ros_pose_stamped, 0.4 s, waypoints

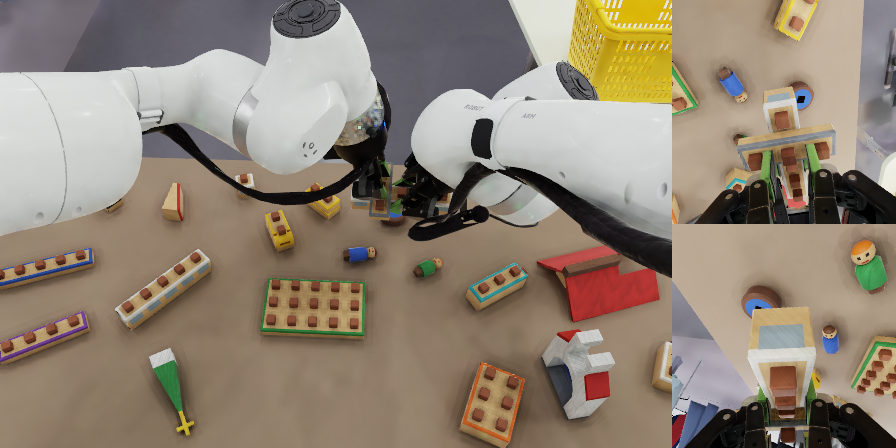R 598 -105 116, 25 49 -84, -97 7 -24, 32. L 590 -73 158, 22 -27 -94, 97 -7 25, 31. Camera 12 -32 778, 62 3 -78, 4 -100 0
right_pose: {position: {x: 0.5984, y: -0.1053, z: 0.1157}, orientation: {x: -0.676, y: 0.679, z: 0.091, w: 0.271}}
right_gripper: {position: 0.0323}
left_pose: {position: {x: 0.5900, y: -0.0733, z: 0.1577}, orientation: {x: 0.731, y: 0.659, z: -0.010, w: 0.177}}
left_gripper: {position: 0.0312}

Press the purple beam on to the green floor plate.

right_pose: {position: {x: 0.5980, y: -0.1044, z: 0.1163}, orientation: {x: -0.676, y: 0.679, z: 0.091, w: 0.271}}
right_gripper: {position: 0.0000}
left_pose: {position: {x: 0.5888, y: -0.0741, z: 0.1558}, orientation: {x: 0.731, y: 0.659, z: -0.011, w: 0.175}}
left_gripper: {position: 0.0000}
